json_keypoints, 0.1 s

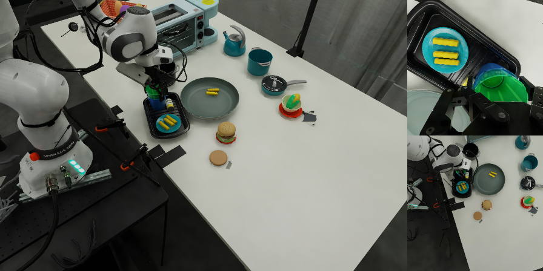R 378 83 76, -1 0 -100, -25 97 1, 78. Camera 44 -638 791, 39 48 -78, 78 -63 0
{"arm": {"points": [379.2, 82.3, 196.0, 390.3, 35.6, 75.7, 366.2, 130.1, 76.3]}}

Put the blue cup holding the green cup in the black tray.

{"arm": {"points": [379.1, 82.2, 196.1, 391.6, 30.7, 75.7, 364.8, 134.9, 76.4]}}
